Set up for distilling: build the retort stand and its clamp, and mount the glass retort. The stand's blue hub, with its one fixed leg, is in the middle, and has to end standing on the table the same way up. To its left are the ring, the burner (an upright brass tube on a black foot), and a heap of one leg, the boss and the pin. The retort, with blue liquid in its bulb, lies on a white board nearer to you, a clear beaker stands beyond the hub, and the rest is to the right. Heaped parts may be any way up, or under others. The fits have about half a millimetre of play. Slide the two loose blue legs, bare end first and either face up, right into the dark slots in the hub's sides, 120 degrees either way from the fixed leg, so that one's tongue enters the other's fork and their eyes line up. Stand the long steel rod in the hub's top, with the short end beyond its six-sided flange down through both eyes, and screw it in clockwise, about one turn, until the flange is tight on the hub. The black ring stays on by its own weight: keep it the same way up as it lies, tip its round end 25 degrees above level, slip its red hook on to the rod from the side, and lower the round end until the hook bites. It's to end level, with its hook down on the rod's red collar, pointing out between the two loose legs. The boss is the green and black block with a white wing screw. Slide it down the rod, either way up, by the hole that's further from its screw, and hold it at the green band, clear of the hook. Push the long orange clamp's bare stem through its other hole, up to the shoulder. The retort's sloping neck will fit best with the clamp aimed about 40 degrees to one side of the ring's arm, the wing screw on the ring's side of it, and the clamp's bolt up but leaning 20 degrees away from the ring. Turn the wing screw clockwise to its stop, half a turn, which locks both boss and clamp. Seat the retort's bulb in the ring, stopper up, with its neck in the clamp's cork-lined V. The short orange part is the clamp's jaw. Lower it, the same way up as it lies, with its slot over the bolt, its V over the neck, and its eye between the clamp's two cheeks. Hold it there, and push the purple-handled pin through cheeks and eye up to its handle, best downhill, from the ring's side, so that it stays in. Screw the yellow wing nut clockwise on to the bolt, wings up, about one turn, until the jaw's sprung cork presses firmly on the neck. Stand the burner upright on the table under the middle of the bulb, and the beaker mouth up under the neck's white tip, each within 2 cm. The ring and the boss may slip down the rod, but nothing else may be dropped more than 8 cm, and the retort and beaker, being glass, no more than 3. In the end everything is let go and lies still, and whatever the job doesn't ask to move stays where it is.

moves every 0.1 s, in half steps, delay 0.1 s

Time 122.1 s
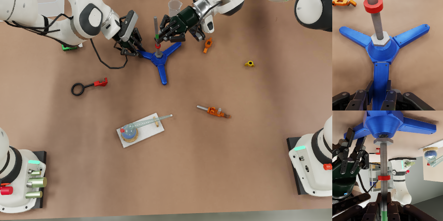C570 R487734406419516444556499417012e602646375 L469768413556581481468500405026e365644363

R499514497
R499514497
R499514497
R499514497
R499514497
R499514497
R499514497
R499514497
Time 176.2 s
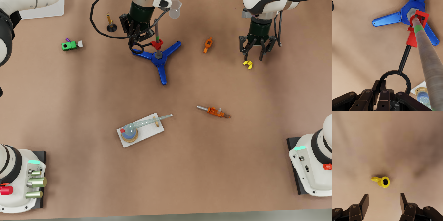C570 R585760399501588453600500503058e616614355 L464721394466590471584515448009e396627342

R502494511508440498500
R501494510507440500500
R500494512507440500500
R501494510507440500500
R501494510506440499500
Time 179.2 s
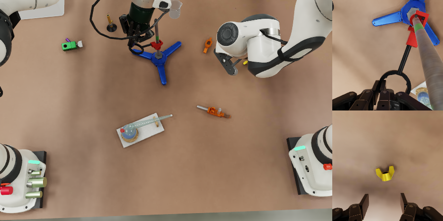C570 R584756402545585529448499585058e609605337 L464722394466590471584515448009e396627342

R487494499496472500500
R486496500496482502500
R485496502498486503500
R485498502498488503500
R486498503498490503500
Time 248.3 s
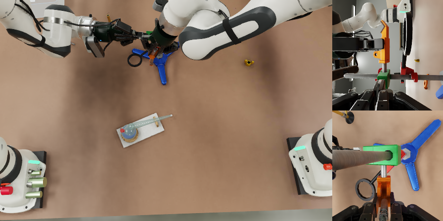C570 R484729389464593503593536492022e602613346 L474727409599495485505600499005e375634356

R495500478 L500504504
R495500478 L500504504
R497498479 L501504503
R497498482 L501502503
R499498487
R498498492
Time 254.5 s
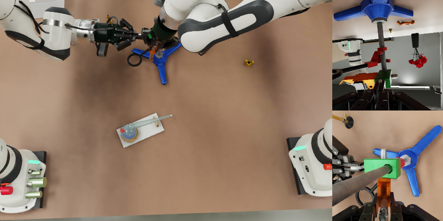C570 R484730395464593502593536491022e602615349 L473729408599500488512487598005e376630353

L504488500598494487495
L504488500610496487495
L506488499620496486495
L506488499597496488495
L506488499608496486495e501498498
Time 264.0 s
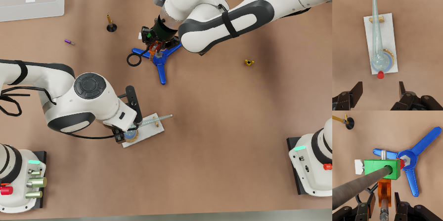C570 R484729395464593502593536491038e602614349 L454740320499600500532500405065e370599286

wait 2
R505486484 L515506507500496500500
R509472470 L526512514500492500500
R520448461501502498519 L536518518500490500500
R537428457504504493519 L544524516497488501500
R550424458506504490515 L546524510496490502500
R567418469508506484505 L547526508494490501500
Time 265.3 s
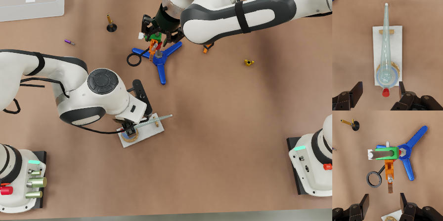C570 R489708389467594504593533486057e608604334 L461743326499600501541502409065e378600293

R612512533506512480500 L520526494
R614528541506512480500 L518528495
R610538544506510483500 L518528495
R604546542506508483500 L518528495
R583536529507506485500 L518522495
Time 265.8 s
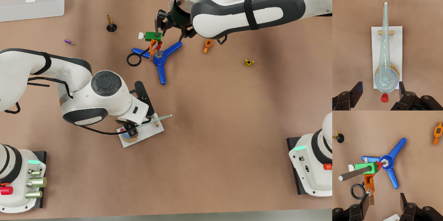C570 R503711395475597506595526480057e611602330 L462747326499600501542502409065e381601296

R581536533510506485500 L517522496
R581538537510506485500 L517522496
R588546544511506483500 L517524496
R572536539510506488500 L517522496
R570540540510508488500 L515518495
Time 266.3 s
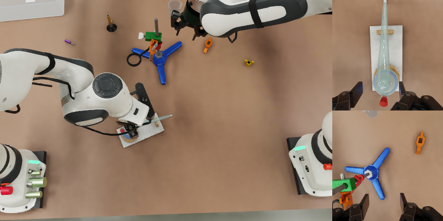C570 R515719401482598507596519477057e612602331 L462749326498600501541502409065e383601298

R571546541509508486500 L515514498
R578554545509510486500 L515510498
R562544537506508490500 L515508498
R562550537506508490500 L515508498
R561554539508508488500 L514508497
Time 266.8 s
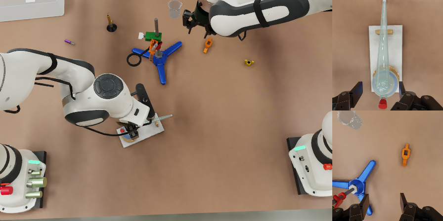C570 R526726408488599509596514474057e613603335 L462750326499600501542502409065e384602299

R568562543509508486500 L509506496
R552550533506508490500 L507504497
R546560529506508490500
R539570527508508488500
R538578529509510486500 L497498501
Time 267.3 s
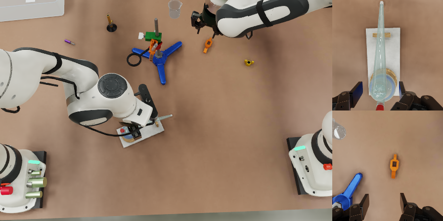C570 R535736414494599511595509470057e614606341 L464752326498600500542500409065e386602301

R528566523508508488500 L496496500
R518562521506508490500 L496496500
R509554520505506492500 L496496500
R506548520507506493500 L496496500
R504544519507504493500 L494496501
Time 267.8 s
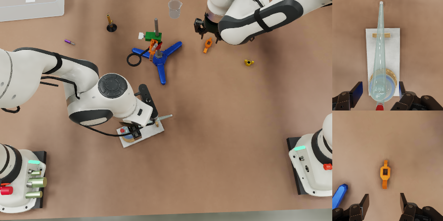C570 R540747416500599512594504467057e612610347 L464752326498600500542500409065e386602301

R504534519507504493500 L494496501
R503528518506504494500 L496496500
R503522518508504495500 L496496500
R504520517508502495500 L496498500
R504520517508502495500 L496498500
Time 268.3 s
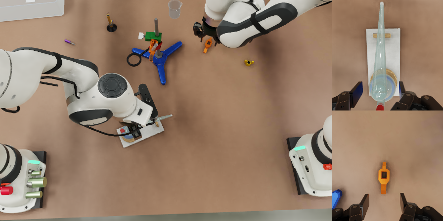C570 R540754417503599512594502465057e610614352 L465751326499600500542500409065e386602301

R505520515506502494500 L494500498
R505520515506502494500 L494500498
R505514515508502495500 L496500500
R505508515508502495500
R503504514507500497500
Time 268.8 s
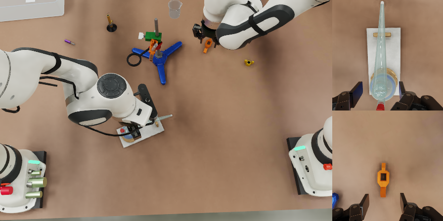C570 R540757418504599512593501464057e608615353 L464751326499600500542501409065e385602300

R504500512507500497500
R504500512507500497500
R505500510507500497500
R504500509507500497500
R503500507
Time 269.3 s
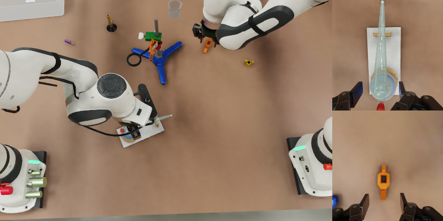C570 R541757419505599514593501464057e608616354 L464751326498600500542501409065e385602300

hold
hold
hold
hold
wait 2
R502508508500502500494 L500500500498500499460
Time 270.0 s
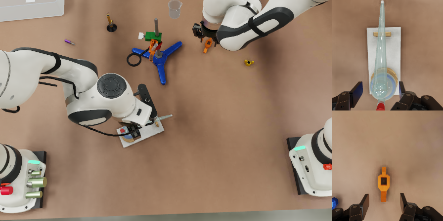C570 R541758420506599516593501464057e607616353 L464751326498600500542501409065e385602300

R503516518500502500494 L500500500498500499460
R504526527498504499500 L501500498498500499460
R501534532 L501500498498500499460
R499532523 L500500500500500500460
R498532515 L500500500500500500469
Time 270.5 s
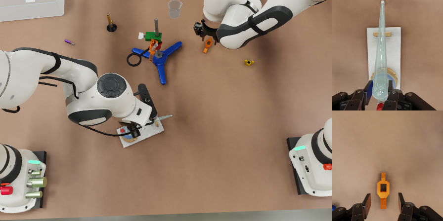C570 R542759423506599516593500462050e607617355 L464751326498600500542501409031e385602300

R495532508 L500500500500500500469
R494530506 L500500500500500500469
R493528503
R493526503
R495524504
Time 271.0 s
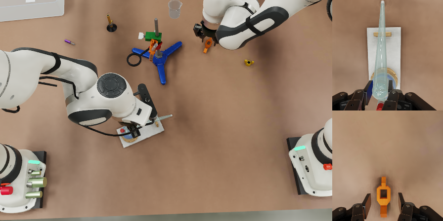C570 R542764424507599515593500462050e606621358 L464751326498600500542500409031e385602300

R495524504
R498524503
R496520502
R496514502
R496508502
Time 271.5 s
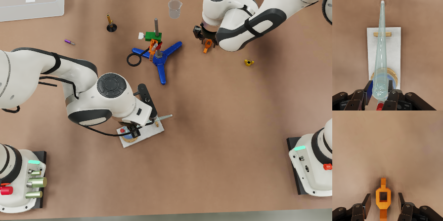C570 R542768425507599515593500462050e605623360 L464751326498600500542500409031e385602300

R496504502
R496504502
R497504501
R498504499499502502460
R500504500499502502460
R500502500500500500460
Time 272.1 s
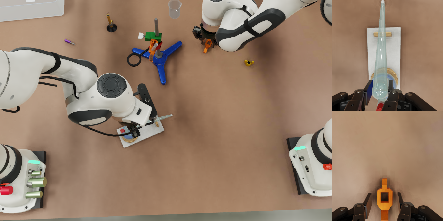C570 R542768425506599515592500462047e604623360 L464751326498600500542500409031e385602300

R500500500500500500464
R500498500500500500474
R500498500500500500475
R500498500500500500475
R500498500500500500475
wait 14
R501480498 L500480500
R501460498 L500460500
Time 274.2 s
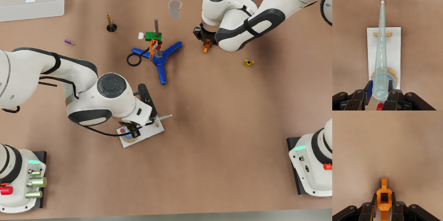C570 R542769425506599515592500462026e605623360 L464751326498600500542500409031e385602300

R501446498 L502434515501508498490
R503438495 L507414533499514497490
R509444489 L509414539502516497490
R513460487 L510420559502516497490
R515478484 L509430572501518498490
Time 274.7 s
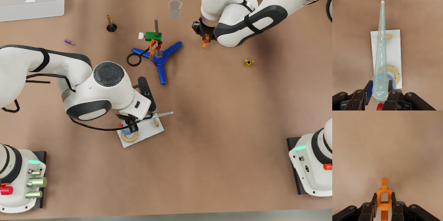C570 R540761427505598517592502461026e605621358 L464742329499600498537499407031e380600296

R517490480 L510436585499520497490
R517496477494498498490 L510454566498514499490
R516496479494498498490 L513458570498516499490
R515494481 L513456572498518499490
R514492485 L517452582498522499490
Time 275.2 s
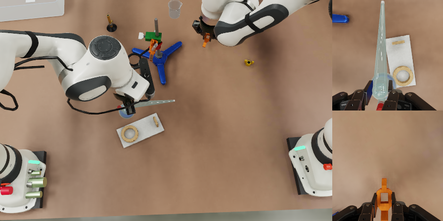C570 R540760427505598516592501461026e606619357 L464732341500600499526499403031e376600295

R511492490 L516462567498516499490
R506494494 L516462572498518499490
R502498497 L518464576498520499490
L521460587498522499490
L519470571498516499490
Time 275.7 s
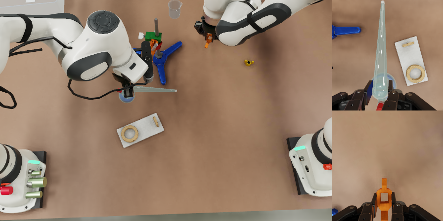C570 R542759425506599515592500462026e607618356 L465725351501600499514499401031e376600296

L518470576500518500490
R498502503 L518468580499520502490
R498502503 L518462592499524502490
R498502503 L516470576501516503490
R498502503 L516470583501516503490
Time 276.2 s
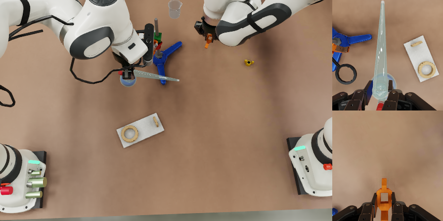C570 R542759425506599515592500462026e607618356 L466717365502600498500498400031e377600301

R498502503 L515470588502518504490
R498502503 L515468595502518504490
R498502503 L513474584502514504490
R498502503 L510486582504516505490
R498502503 L508498574504516505490
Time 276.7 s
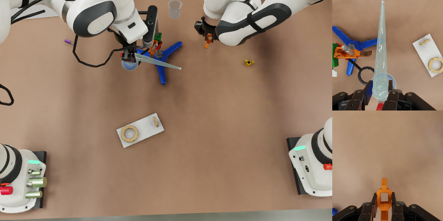C570 R542759425506599515592500462026e607618356 L468711376502600498490499401031e380602306

R498502503 L508504569504518505490
R498502503 L507506564504516505490
R498502503 L504506553504510505490
R498502503 L502510542504506505490
R498502503 L501516532504502505490
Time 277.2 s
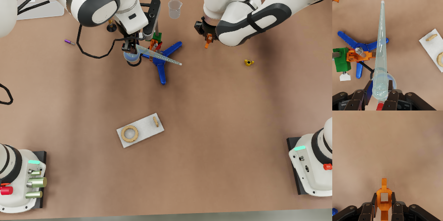C570 R542759425506599515592500462026e607618356 L469711384502600499480500402031e382603310

L499520528504502505490
L500522526
L502522527
L503522528
L503518528
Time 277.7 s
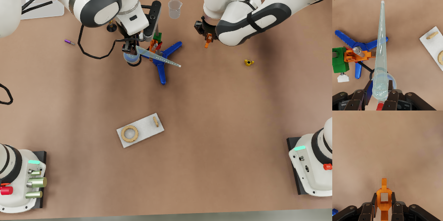C570 R542759425506599515592500462026e607618356 L469713384501600498479498402031e383604311

L505512529
L505508529506500502490
L507506530507500500490
L507506530507500500490
L507506530507500500490
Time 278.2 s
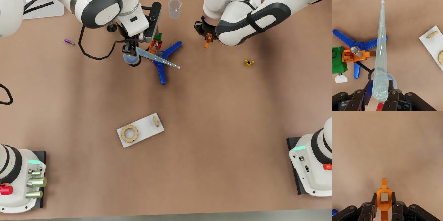C570 R542759425506599515592500462026e607618356 L468715384500600498479498402031e384604312

L506506525
L504504519
L502502511
L502500504
hold
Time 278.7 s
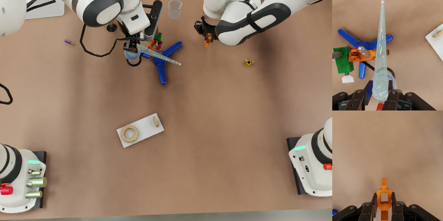C570 R542759425506599515592500462026e607618356 L469716388500600500478500402031e385605314

hold
L500498496
L500498496
L500498496
L500498496
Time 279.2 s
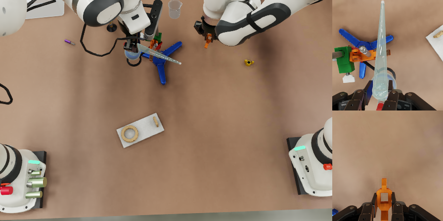C570 R542759425506599515592500462026e607618356 L469716388500600501479501402031e385605314

L500498496
L500498496
L500498496
L499510497
L498520496
L497524498
L497530498
L497532498
L498528499
L498526499
L498526499
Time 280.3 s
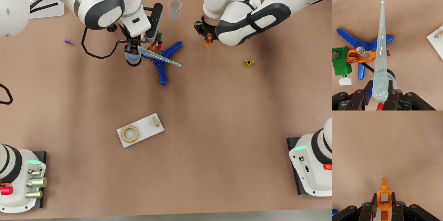C570 R542759425506599515592500462026e607618356 L469719388500600501479501402031e385606315

L497524498
L497522498
L497520498
L497518498
L497514498
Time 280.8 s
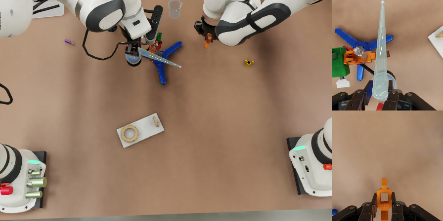C570 R542759425506599515592500462026e607618356 L469721388500600501479501402031e386606316

L497512498
L498510499
L498510499
L498510499
L497510498
L497508498
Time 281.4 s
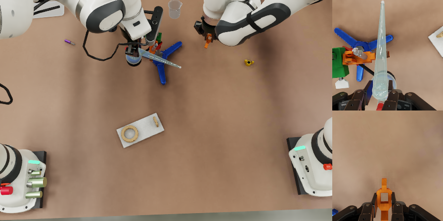C570 R542759425506599515592500462026e607618356 L469722388500600501479501402031e386606316

L498504499
hold
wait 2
L498502499500500500520
L498502499500500500520
L498502499500500500520
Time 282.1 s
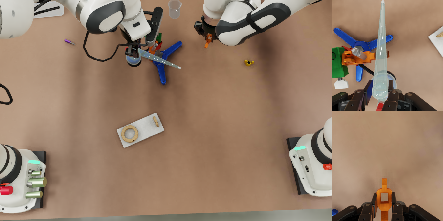C570 R542759425506599515592500462026e607618356 L469723388500600501479501402035e386606316

L498502499500500500512
hold
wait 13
R489486491501498503490 L498478499
R477472483498496506490 L498458499
R459446471498492511490 L494424501499506502505
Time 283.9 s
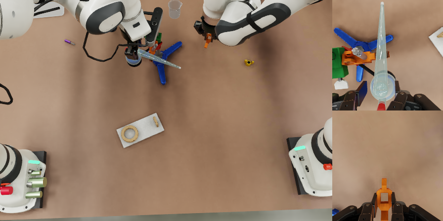C570 R541759425505599515593501462026e607618356 L469723388501600501479501402051e386606315

R444424457498488515490 L490394501497512501505
R444414450496486517490 L465416514496516502500
R451414447496486517490 L441452526494518501500
R458420450495486516490 L423490536493518500500
R460426451495486516490 L413520540493518500500
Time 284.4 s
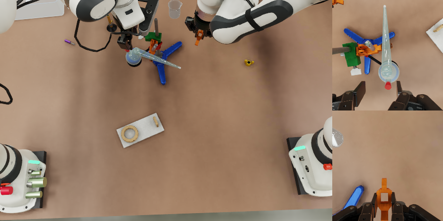C570 R530747421497599516594508467026e608613350 L466710390500600504474504403056e382604311

R459430453495486516490 L413536537493518500500
R459432453495486516490 L417538533494518498500
R475454465495488511490 L448526522495514497500
R471456463496488510490 L450526523498512496500
R465454461497488512490 L447528528499514494500
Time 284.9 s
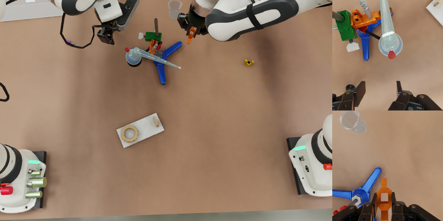C570 R520733413486598514595517474026e610608343 L449715398498600501466500406056e379603313

R453448454496486514490 L435536535499516494500
R466458464495490511490 L450528527499512494500
R464458463498488511490 L446530529498512496500
R458460462497488512490 L446532532498514496500
R448456455496486514490 L439538537498516496500
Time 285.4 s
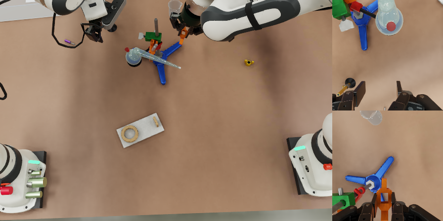C570 R511725407479597512595523479026e611606339 L438720404498600501460500408056e377603314

R460466465497490512490 L455532530499514494500
R455464467498490511490 L452536534499514494500
R449464465498490511490 L449538536499514494500
R436460459497490512490 L438544541498516496500
R448468470495492511490 L454536535498512496500
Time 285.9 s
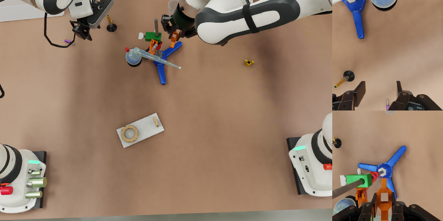C570 R503719400473596510595528484026e610604336 L428724409499600501454501411056e376604316

R449472472497492512490 L450538537498514496500
R450476475497490512490 L449540539498514496500
R444476472496488514490 L439544544499516494500
R455482478495490511490 L456536536499512494500
R459496486496492510490 L452538538499512494500
